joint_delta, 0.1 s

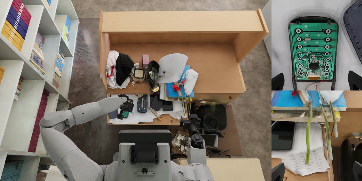R joints 40 -9 -15 132 -13 -36 6, 375 -331 125, 85 0 -53, 0 -100 0, 90. L joints 58 46 -91 -106 -49 -39 66, 468 117 48, 6 0 -100, 29 96 1, 82. Camera 57 27 1351, 39 1 -92, 0 -100 -1

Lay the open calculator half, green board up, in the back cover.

R500500500500500500500499 L495489498518487496487501
